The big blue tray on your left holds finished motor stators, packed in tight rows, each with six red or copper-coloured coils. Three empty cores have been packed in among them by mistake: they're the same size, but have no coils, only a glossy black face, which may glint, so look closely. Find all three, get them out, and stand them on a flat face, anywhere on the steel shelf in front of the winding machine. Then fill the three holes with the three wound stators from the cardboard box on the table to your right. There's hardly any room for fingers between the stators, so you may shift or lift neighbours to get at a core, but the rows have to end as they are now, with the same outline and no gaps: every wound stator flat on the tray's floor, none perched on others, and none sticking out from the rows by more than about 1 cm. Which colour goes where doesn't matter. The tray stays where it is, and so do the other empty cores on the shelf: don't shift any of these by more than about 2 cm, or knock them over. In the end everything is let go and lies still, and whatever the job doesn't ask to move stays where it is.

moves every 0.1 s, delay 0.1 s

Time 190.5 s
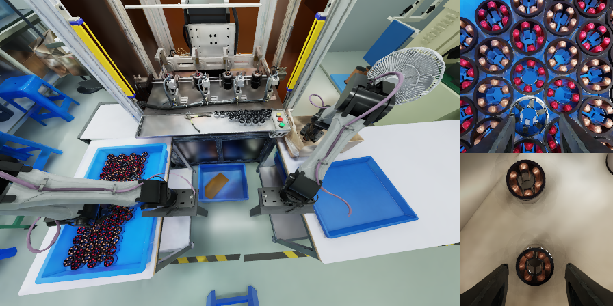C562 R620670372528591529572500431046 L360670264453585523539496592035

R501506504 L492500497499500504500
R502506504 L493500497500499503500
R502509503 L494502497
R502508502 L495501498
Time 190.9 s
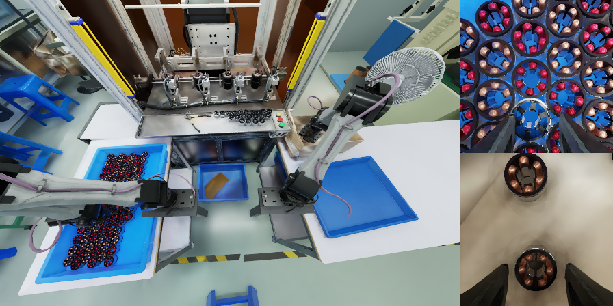C562 R620672372528591529572500431046 L359671264452584523539497592035

R502506503 L497502498
R503504504 L499503498
R503503504 L499503498
R502503503 L500503498
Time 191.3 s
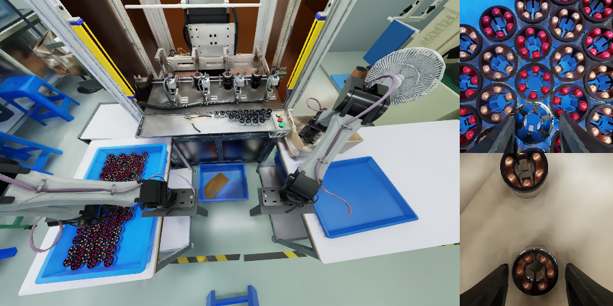C562 R620674371528591529572500431046 L358671264450584523539498592035

R502501503 L501503498
R503500504 L502503498
R502501503 L502503498
R502501503 L502503499
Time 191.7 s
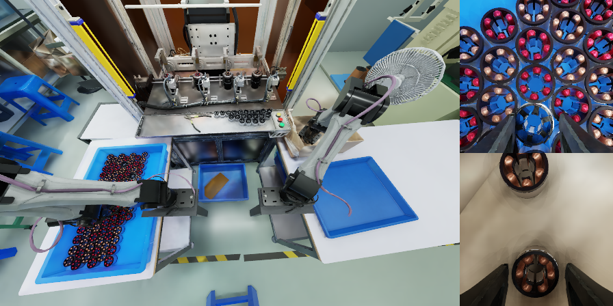C562 R620675372528591529572500431046 L358671264449583523539498592035

R502501503 L502503499
R502500503 L503503500
R501499502 L504503500
L504503500
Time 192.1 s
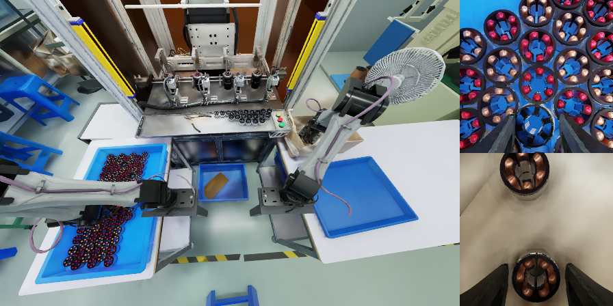C562 R620675372529591530572500431046 L357671263449583523539499592035

L504503500
L504503500
L502501501500500499500
L501499502501500500500
L501498502
L502498502
L502498501500500499500
L503498501
L503496501
L504494501
L504491500
L504489500
L504489500
L501490500
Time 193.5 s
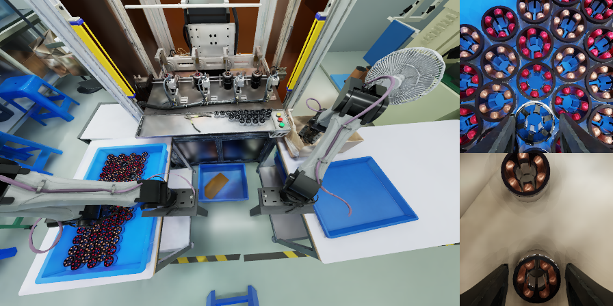C562 R620675372529591530572500431046 L358671263450584523539497592035

L498490499
L497490499
L497490499
L497490499
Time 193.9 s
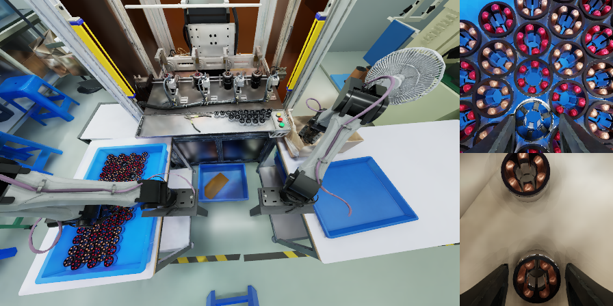C562 R620675372529591530572500431046 L359671264451584524539497592035

L495490499
L493491498499500503500
L494494499
L497497499
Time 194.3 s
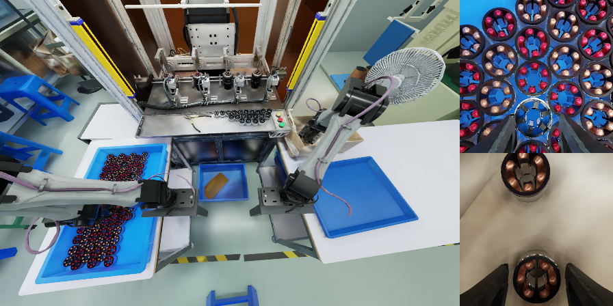C562 R620675372529591530572500431046 L359669263451584523539497592035

L498499499
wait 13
L498502499
L499505499
L499507499
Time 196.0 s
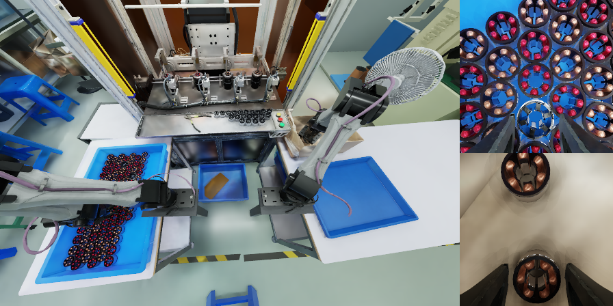C562 R620675372529591530572500431046 L358668263450583523539498592035

L501511499
L503513500
L505514501
L505512501
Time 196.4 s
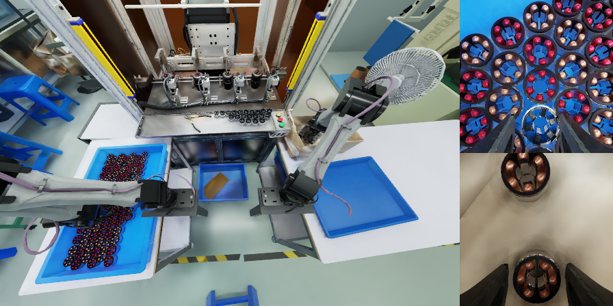C562 R620675372529591530572500431046 L357669263448583522539499592035

L504510501
L505509501
L505509501
L506509501
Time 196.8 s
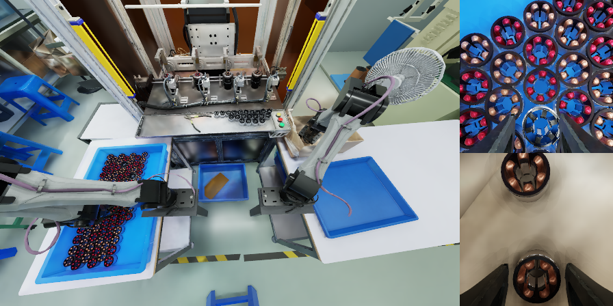C562 R620675372529591530572500431046 L357669263448583522539499592035

L506508501
L503504501
L501502501
hold
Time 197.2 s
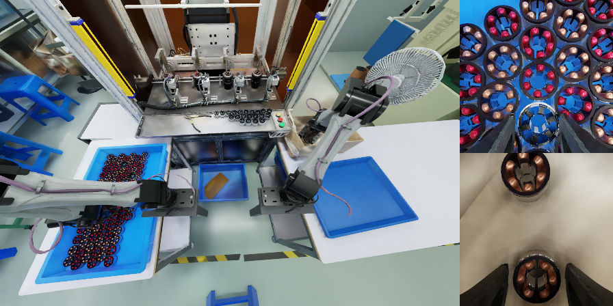C562 R620675372529591530572500431046 L358671263449583523538498592035

hold
L502501501
L502501501
L502501501
L502501501
L502501501
L502501501
L502501501
L502501501
L502501501
L502501501
L502501500
L502501500
L502501501
L502501501
L502501500
L502502500
L503503501
L503503501
L503503501
L503503500
L503502500
L503502500
L503502500
